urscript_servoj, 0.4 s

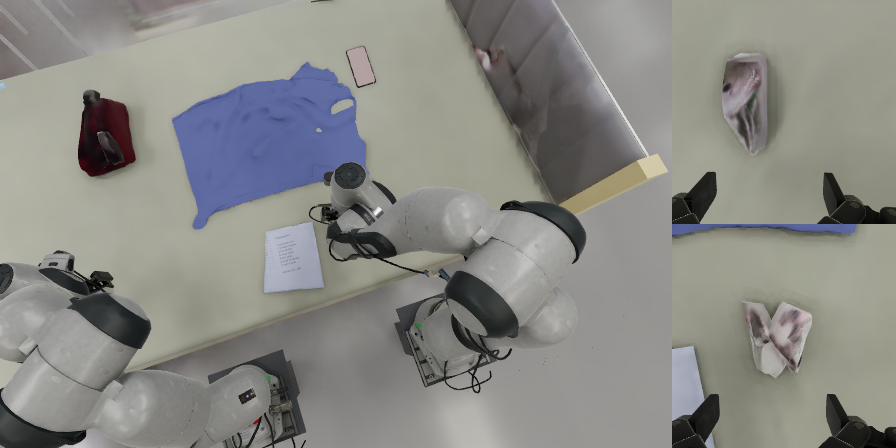R joints 6 0 19 -154 0 154 38, 375 -132 97, 0 0 -100, -26 -97 0, 89. L joints 9 16 29 -135 -13 148 22, 388 627 92, -1 1 -100, 45 -89 -1, 89. Camera 76 3 1226, 25 -9 -96, -32 -95 0
servoj([0.0989, 0.0054, 0.3232, -2.6900, 0.0013, 2.6887, 0.6712]) # right
rq_move(0) # right
servoj([0.1605, 0.2729, 0.5122, -2.3631, -0.2332, 2.5848, 0.3829]) # left
rq_move(0) # left

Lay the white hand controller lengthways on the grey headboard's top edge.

servoj([0.2181, 0.3413, 0.4918, -2.2774, -0.2934, 2.5571, 0.4563]) # left
rq_move(1) # left
